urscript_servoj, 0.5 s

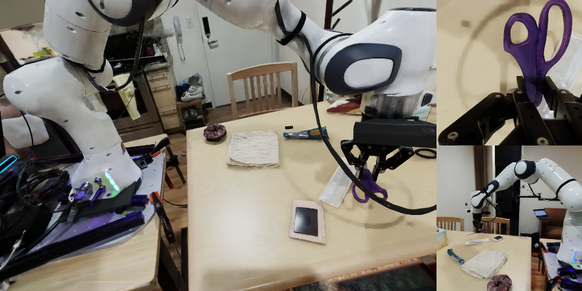R joints -30 48 11 -83 -12 130 -70, 671 -261 74, -1 0 -100, -83 55 1, 26. Camera 304 -603 471, 6 84 -53, 97 -17 -17
servoj([-0.5220, 0.8453, 0.1970, -1.4420, -0.2051, 2.2692, -1.2291])
rq_move(181)

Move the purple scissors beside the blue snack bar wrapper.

servoj([-0.5228, 0.8484, 0.1983, -1.4397, -0.1993, 2.2694, -1.2320])
rq_move(255)
